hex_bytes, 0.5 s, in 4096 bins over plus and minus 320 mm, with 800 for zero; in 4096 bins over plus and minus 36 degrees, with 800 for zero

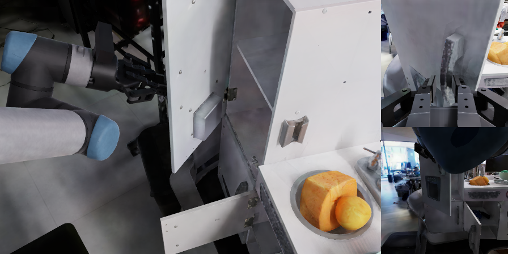R -56 564 636, 89 42 17, 19 0 -98, 24. Camera 807, 0 74 68, 100 0 0

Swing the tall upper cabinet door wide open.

7DB75D7AB6E280B88FB79
